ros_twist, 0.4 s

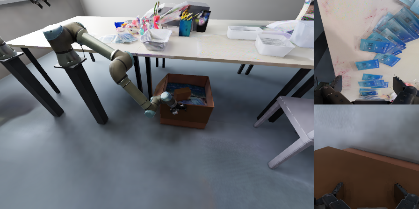R 72 -1182 -469, 27 -48 -83, -10 85 -52, 87. L 416 93 274, 3 -57 -82, 100 6 0, 87. Camera -739 -1131 450, 68 15 -72, 20 -98 -2

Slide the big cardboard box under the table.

right_twist: {linear: {x: -0.027, y: 0.003, z: -0.008}, angular: {x: 0.01, y: 0.01, z: -0.03}}
right_gripper: {position: 0.088}
left_twist: {linear: {x: 0.000, y: 0.000, z: 0.000}, angular: {x: 0.00, y: 0.00, z: 0.00}}
left_gripper: {position: 0.087}
